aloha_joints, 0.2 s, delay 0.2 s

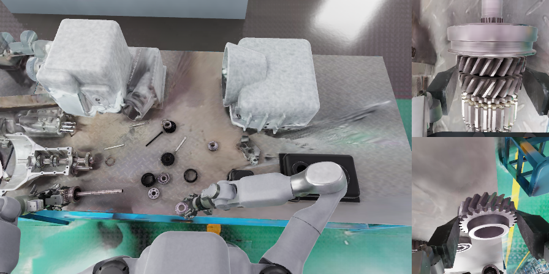R joints -148 -54 87 124 -95 26 -3, 248 90 43, -7 60 -80, -99 8 15, 59. L joints 142 -18 -93 -82 -11 -33 55, 291 620 32, 38 -28 -88, -92 -13 -36, 64. Camera 77 -33 1231, 41 2 -91, 4 -100 -1
[2.477, -0.318, -1.627, -1.424, -0.190, -0.577, 0.963, 0.72, -2.575, -0.946, 1.522, 2.157, -1.659, 0.453, -0.048, 0.67]

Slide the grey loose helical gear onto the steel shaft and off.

[2.472, -0.315, -1.647, -1.428, -0.206, -0.583, 0.950, 0.25, -2.613, -0.868, 1.631, 2.152, -0.969, 0.418, -0.277, 0.21]
